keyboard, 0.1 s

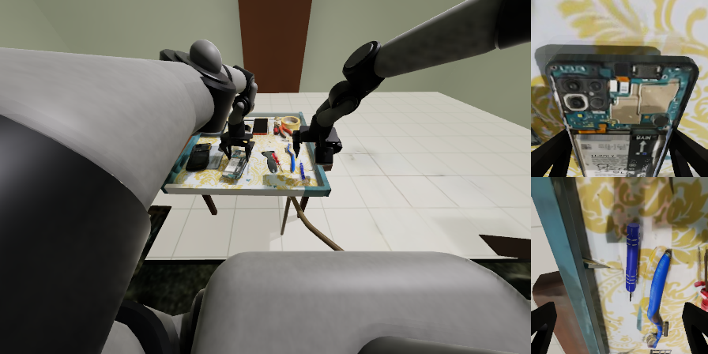R 149 307 390, 1 99 15, -100 0 7, 89. L -103 362 443, -3 97 -22, 98 -1 -19, 68. Base. Camera 393, 0 72 69, 100 0 0

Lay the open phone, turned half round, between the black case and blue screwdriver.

L> d1 w1 x40
